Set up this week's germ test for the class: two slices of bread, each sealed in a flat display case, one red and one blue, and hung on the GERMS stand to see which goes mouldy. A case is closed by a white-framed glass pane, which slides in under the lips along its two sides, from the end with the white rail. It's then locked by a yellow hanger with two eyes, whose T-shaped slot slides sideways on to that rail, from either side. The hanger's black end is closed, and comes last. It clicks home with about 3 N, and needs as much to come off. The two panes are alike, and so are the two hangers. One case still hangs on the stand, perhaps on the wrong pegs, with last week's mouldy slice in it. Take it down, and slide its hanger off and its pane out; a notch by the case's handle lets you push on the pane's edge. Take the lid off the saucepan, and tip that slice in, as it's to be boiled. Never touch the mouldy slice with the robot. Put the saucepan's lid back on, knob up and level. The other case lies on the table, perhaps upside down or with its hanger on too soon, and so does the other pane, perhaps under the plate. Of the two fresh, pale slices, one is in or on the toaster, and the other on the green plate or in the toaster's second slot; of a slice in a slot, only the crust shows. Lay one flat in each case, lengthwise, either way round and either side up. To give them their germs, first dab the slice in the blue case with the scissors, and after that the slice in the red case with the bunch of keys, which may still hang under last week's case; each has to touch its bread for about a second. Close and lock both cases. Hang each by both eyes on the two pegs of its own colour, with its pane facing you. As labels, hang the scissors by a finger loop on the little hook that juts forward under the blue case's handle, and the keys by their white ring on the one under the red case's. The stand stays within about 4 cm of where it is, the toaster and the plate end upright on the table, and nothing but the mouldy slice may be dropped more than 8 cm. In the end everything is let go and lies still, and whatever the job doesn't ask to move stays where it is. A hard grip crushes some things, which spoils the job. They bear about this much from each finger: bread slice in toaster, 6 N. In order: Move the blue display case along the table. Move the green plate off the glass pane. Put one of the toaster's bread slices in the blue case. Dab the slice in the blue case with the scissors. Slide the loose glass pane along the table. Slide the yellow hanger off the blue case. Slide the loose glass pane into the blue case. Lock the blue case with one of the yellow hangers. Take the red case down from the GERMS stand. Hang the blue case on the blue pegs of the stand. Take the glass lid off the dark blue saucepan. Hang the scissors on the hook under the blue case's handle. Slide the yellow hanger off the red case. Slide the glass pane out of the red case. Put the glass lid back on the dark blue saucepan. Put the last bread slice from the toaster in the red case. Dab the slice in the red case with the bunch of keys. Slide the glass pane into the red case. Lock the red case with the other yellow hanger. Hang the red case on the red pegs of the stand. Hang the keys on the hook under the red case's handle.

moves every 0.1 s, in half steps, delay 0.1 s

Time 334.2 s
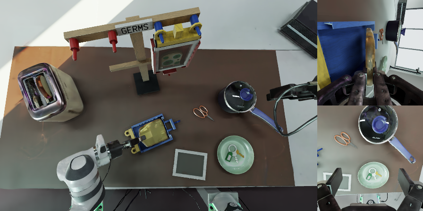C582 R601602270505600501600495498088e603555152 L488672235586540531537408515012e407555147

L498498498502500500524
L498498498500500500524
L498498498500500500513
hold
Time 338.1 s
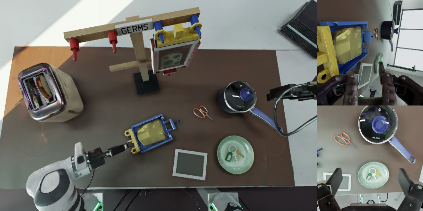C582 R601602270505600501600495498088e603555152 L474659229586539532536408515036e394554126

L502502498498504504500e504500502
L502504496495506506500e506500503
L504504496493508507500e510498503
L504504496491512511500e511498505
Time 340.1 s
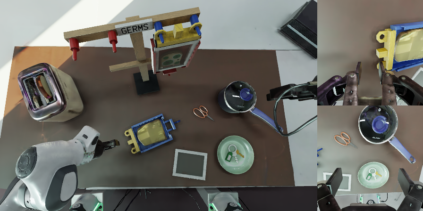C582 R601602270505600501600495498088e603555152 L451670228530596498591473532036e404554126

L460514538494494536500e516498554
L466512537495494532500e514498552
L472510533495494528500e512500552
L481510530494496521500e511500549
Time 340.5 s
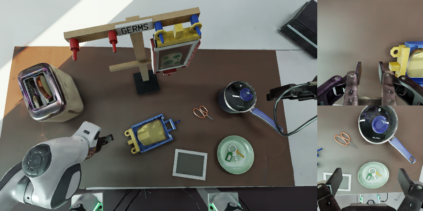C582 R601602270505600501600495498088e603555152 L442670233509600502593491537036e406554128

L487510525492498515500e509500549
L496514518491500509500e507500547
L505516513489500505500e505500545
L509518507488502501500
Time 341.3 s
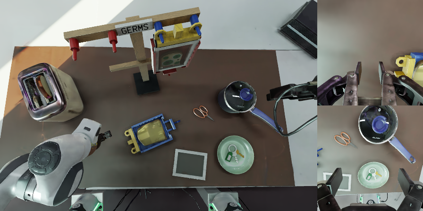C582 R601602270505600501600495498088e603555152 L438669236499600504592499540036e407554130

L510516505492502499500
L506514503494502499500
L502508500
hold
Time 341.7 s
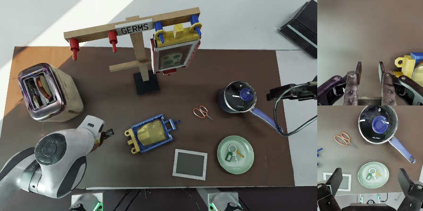C582 R601602270505600501600495498088e603555152 L440671237500600500592500539036e407554134

L496496496
L496494496
L496494496
L496494496
L496494496
L496494496
L496494496
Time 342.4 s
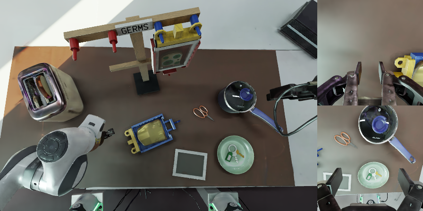C582 R601602270505600501600495498088e603555152 L440672238500600499592500539036e407554135

L496496496
L496498496
L496502496
L496504496
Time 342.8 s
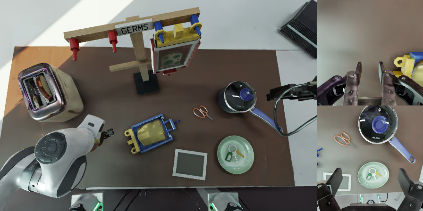C582 R601602270505600501600495498088e603555152 L440671238500600500592500539036e407554134

L498504496
L498504498
hold
hold
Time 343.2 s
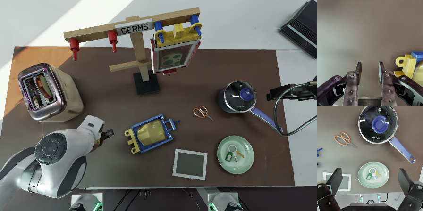C582 R601602270505600501600495498088e603555152 L440671237500600499592501539036e407554134

hold
hold
R489524495500490500460
R479550490500480500460
R468576484500472502460
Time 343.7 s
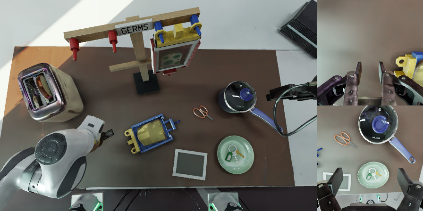C582 R600603270505600501600495500078e603555152 L440671237500600499592501539036e407554134

R460590480500466502467
R459592471500464502483
R458588465502464504490
R458586461502464504500
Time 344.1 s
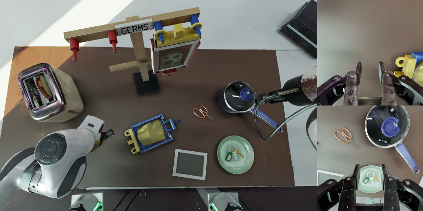C582 R595616270505600499599495516036e602555151 L440671237500600500592500539036e407554134

R460584459504464504500
R458584461503464506500
R458586461501464506500
R458586461501464506500
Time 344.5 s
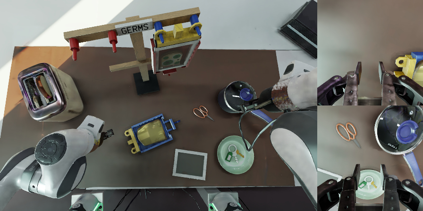C582 R590629267505600500594496533036e601554148 L440671237500600500592500539036e407554134

R460586465501464506500
R461588468503464506500
R465588470503466506500
R475562473503476506500
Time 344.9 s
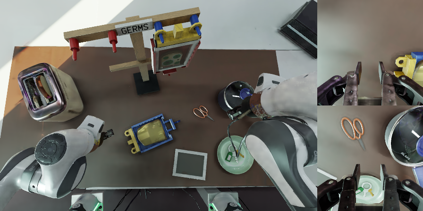C582 R585643264504600499587497549036e601554148 L440671237500600500592500539036e407554134

R478562478501478506500
R480568482501476506500
R477582485501472506500
R479566490502478504500
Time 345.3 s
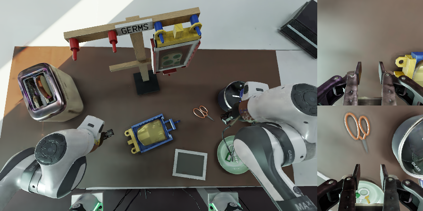C582 R583653262503600500580498559036e601554148 L440671237500600500592500539036e407554134

R481574494502480504500
R482574498501480506500
R486574498499480506500
R488570499500482504500
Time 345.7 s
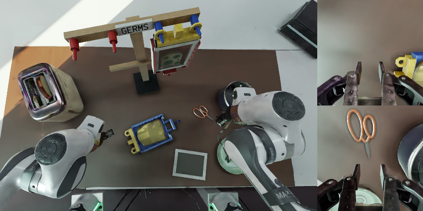C582 R581663261503600500574498567036e600555150 L440671237500600500592500539036e407554134

R488552501500486504500
R488542501502488504500
R488536501502490504500
R488532499502490504500
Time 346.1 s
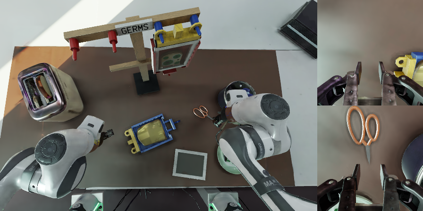C582 R581671261502600499569499572036e600556154 L440671237500600500592500539036e407554134

R488530499502492504500
R488530499502492504500
R488528499502492504500
R488528499502492504500
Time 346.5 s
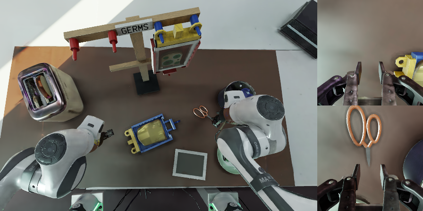C582 R581674261502600499567499574036e600556155 L440671237500600500592500539036e407554134

R488526499502492504500
R488520499502494504500
R490516499
R490510499
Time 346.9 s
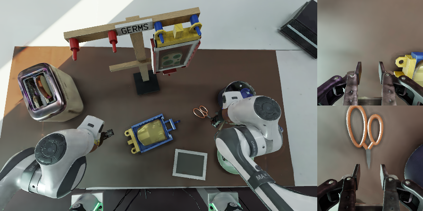C582 R581677261502600499565499576036e599557156 L440671237500600500592500539036e407554134

R490508499
R490508499
R490508499
R490508497
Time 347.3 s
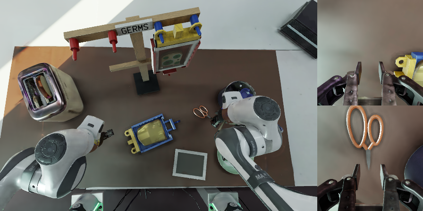C582 R580677261501600500565499576036e599557157 L440671237500600500592500539036e407554134

R492506497
R496502498
R498500500
hold
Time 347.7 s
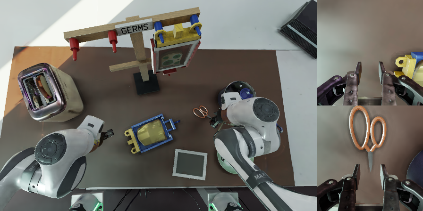C582 R579678261500600500564500577036e599557157 L440671237500600500592500539036e407554134

hold
R502518502
R502534502
R504538502498498500500
R504540502
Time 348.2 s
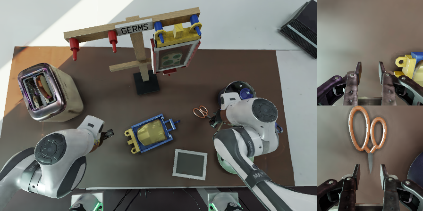C582 R579680261500600500564500577036e599557157 L440671237500600500592500539036e407554134

R504536502
R504526504
R506522503
R506518503
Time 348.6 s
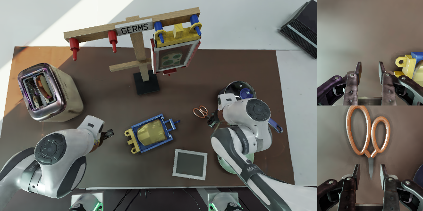C582 R579686261500600499564501577036e599558161 L440671237500600500592500539036e407554134

R506518503
R506518501
R506520501
R506520501
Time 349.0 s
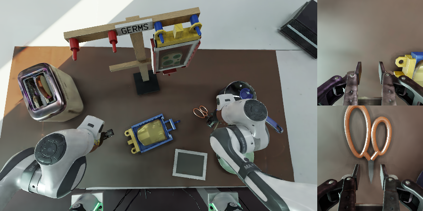C582 R579688261499600499564501577036e599559162 L440671237500600500592500539036e407554134

R506516501
R506510503
R508504503
R508502503
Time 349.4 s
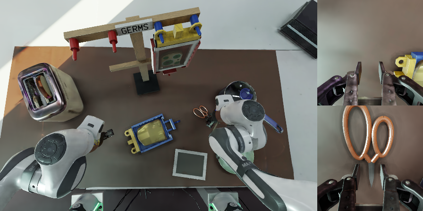C582 R579690261499600499564501577036e598559164 L440671237500600500592500539036e407554134

R508500503
R508500503
R508500503
R506500503
R506500503
R504500502
R504500502
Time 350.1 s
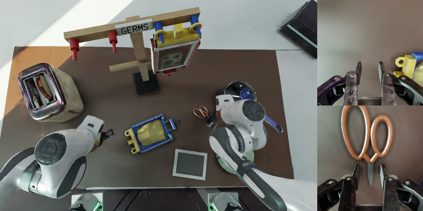C582 R579690261499600499564501577036e598559164 L440671237500600500592500539036e407554134

hold
hold
hold
hold
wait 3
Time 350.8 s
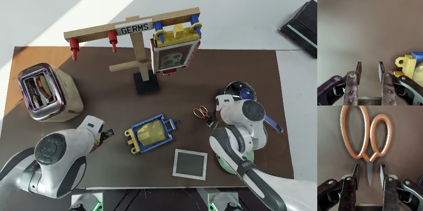C582 R580690261500600499563500577036e598559164 L440671237500600500592500539036e407554134

R500500500500500500464
R500500500500500500464
R500500500500500500466
R500500500500500500484
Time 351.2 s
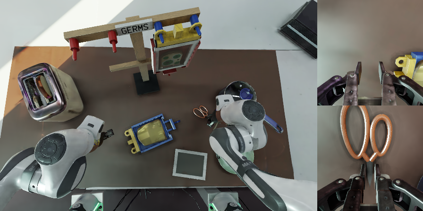C582 R580690261500600499563500577013e598559164 L440671237500600500592500539036e407554134

R500500500500500500491
R500500500500500500491
R500500500500500500491
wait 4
R500472500
R500444500
R500402500
R501364492
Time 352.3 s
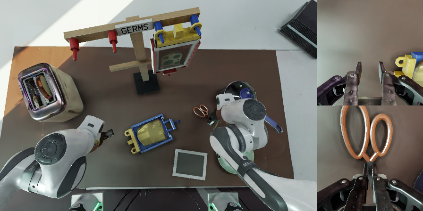C582 R580688263500600500564500577009e599559163 L440671237500600500592500539036e407554134

R500354484
R498360478
R497404474
R495446473
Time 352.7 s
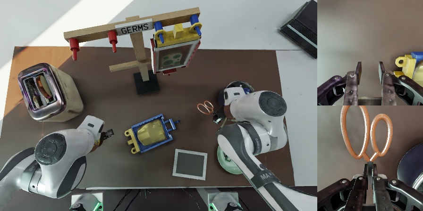C582 R580670265501600501564499577009e599557156 L440671237500600500592500539036e407554134

R495476475
R494490477
R494492481
R494490485
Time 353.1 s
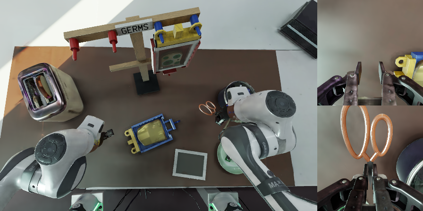C582 R580667263502600500563499577009e600556153 L440671237500600500592500539036e407554134

R493490487
R495492491
R497496494
R501500494
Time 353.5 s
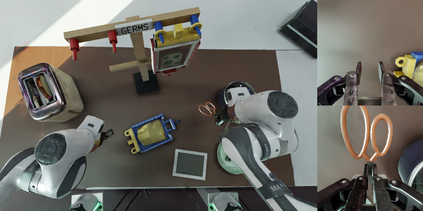C582 R580665262501600499563500578009e600555152 L440671237500600500592500539036e407554134

R500504498
R500504500
hold
hold
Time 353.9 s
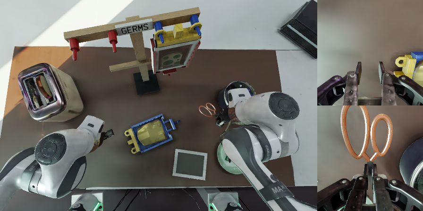C582 R580665261500600499563501577009e600555151 L440671237500600500592500539036e407554134

R500500504
R500500504
R500500504
R500500504
R500500504
R494502503e500500502
R481504504500494504491e497502506
R460508502499484508491e495502511
R436512499497474512491e492506517
R410516496494464515491e487508527
R388522494494456519491e484510536
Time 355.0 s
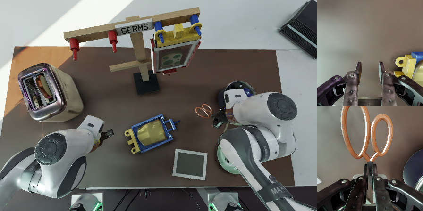C582 R574665260495600498556504583009e599555151 L440671237500600500592500539036e407554134

R368528492491450523491e479514546
R352530492491444525491e476518556
R338530488493438529491e473522561
R329528481492436533491e471524565
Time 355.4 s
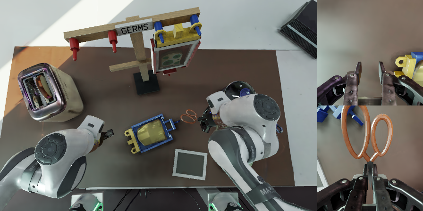C582 R555667256483598493531512594009e597556153 L440671237500600500592500539036e407554134

R326526475494434536491e471526565
R325520467494434538491e469528565
R327516461496434540491e467528563
R332510456496438540491e467530561
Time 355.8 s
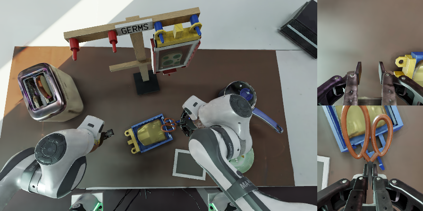C582 R529669250468593484495515599009e594558159 L440671237500600500592500539036e407554134

R340506452498442540491e468530557
R350502451498446540491e468530555
R364500453498450538491e470530551
R380500459498458534491e473528547
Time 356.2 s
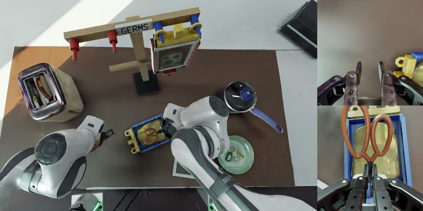C582 R506668241455585474463508593009e590560164 L440671237500600500592500539036e407554134

R397500465499464530491e475526544
R418502473497472524491e478524538
R442504482496480516491e482520532
R465506492495488508491e487518529
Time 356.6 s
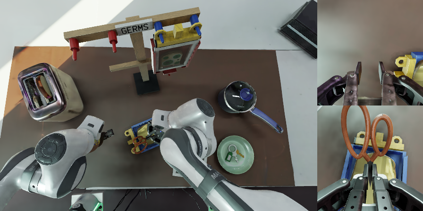C582 R492667235447579468447500585009e588562167 L440671237500600500592500539036e407554134

R476508497494494503491
R482508500494496501491
R486510500494496501491
R486510500494498501491
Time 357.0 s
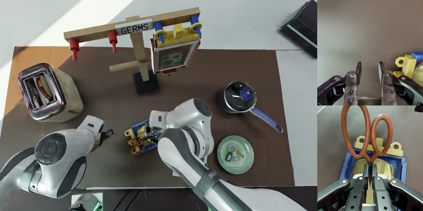C582 R490666235447578467445498583009e587563167 L440671237500600500592500539036e407554134

R486510500492498501491
R488510501494498501491
R490508503
R494506501
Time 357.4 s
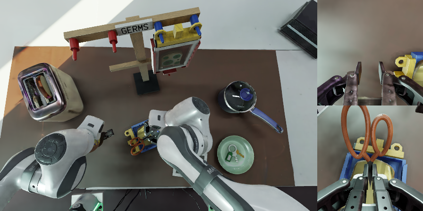C582 R489667234447577464444500583009e587564169 L440671237500600500592500539036e407554134

hold
hold
R504496498
R504496498
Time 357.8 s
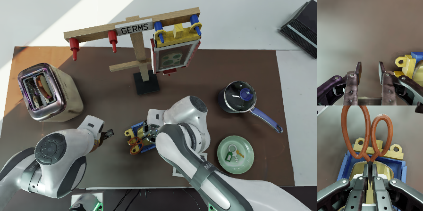C582 R488668235446576463444500583009e586565171 L440671237500600500592500539036e407554134

R506496499
R504496498
R504496498
R504496496
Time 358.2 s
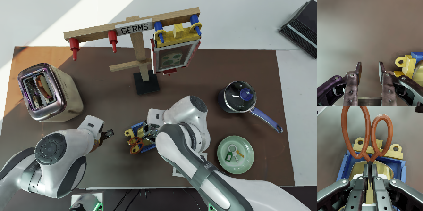C582 R488668235447576464444500583009e586565171 L440671237500600500592500539036e407554134

R502496496
R502496496
R504516496
R504538498502502500491
R504538498
R502550500
R500554504506502503491
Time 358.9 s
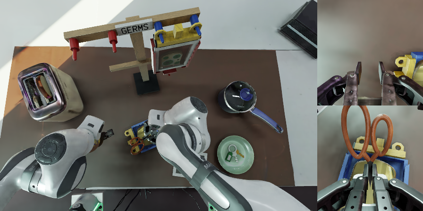C582 R489670234447576463444501583009e586565171 L440671237500600500592500539036e407554134

R497554506506500503491
R495552508
R493548509
R493542511
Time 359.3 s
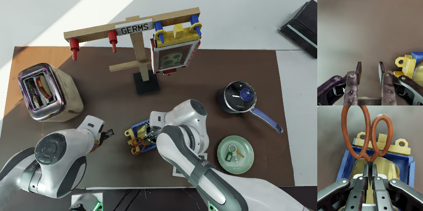C582 R490675233447576464444500583009e586565171 L440671237500600500592500539036e407554134

R493540509
R493540509
R493540509
R491540509
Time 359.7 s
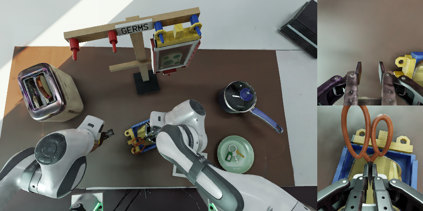C582 R490678234446576464444500583009e585566173 L440671237500600500592500539036e407554134

R491540509
R491534507
R493530507
R493524509
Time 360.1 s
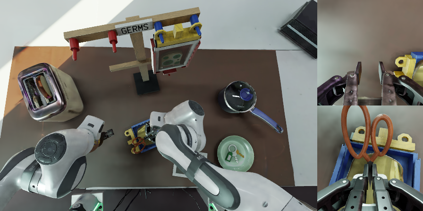C582 R489680234446576464444500583009e585567174 L440671237500600500592500539036e407554134

R493522509
R493522509
R493522509
R493520505
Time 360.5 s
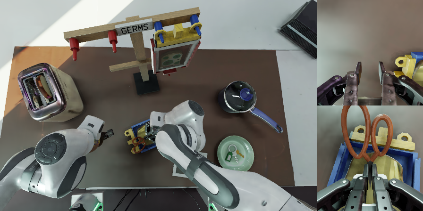C582 R489681234446577464444499583009e585567174 L440671237500600500592500539036e407554134

R496514504
R496510504
R496510502
R496508502
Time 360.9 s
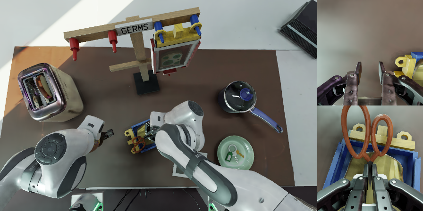C582 R489682234446576465444498583009e584568175 L440671237500600500592500539036e407554134

R498508502
R498506502
R498506502
R500506502
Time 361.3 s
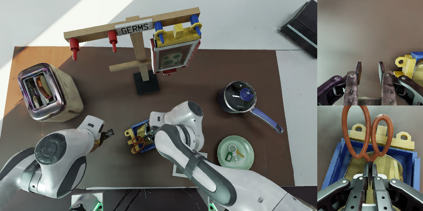C582 R488682235446577465444498583009e584568175 L440671237500600500592500539036e407554134

R500506500
R500506500
R500506500
R502504500
R502504500
R502504500
R502504500
R502504500
R502504500
R502506500
R502508500
R502508500
R502508500
R502508500
R502508500
R502508500
R502508500
R504508500
R504508500
R504478500
R504446500
R518408504500502498491
R534372506501506494491
R566384507501510488491
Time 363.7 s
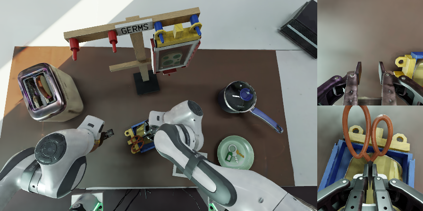C582 R487679236445576467445496583009e585568174 L440671237500600500592500539036e407554134

R596412506502512480491
R618448505503514474491
R605472493501510476491
R608482492501512476491
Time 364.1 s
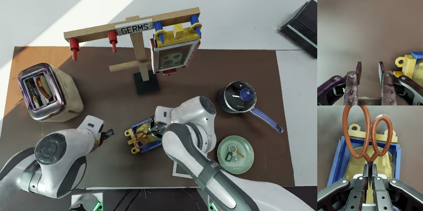C582 R497671242447580473450496587009e588563168 L440671237500600500592500539036e407554134

R609484494501512474491
R619482499503516472491
R601476497505514476491
R603476497507514477491
